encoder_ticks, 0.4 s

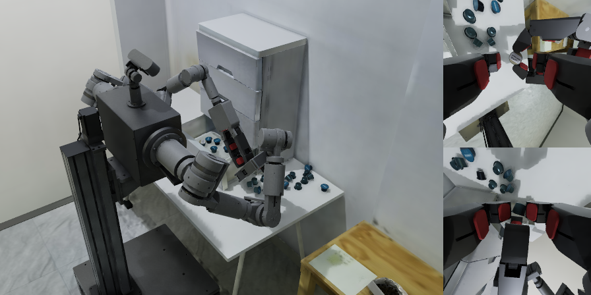R joints 145 -80 66 103 65 -107 -36, 434 -131 167, 16 63 -76, -98 0 -21, 11. L joints -144 -101 145 -92 -51 87 -72, 426 -112 200, 7 -63 -78, -19 -77 61, 93. Camera -550 -1267 1316, 49 67 -56, 81 -59 0
3692,1138,2801,3215,2787,836,1634,11,414,897,3696,997,1471,3037,1227,93

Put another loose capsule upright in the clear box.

3692,1138,2801,3215,2787,836,1634,2,441,882,3727,1040,1506,2991,1241,85
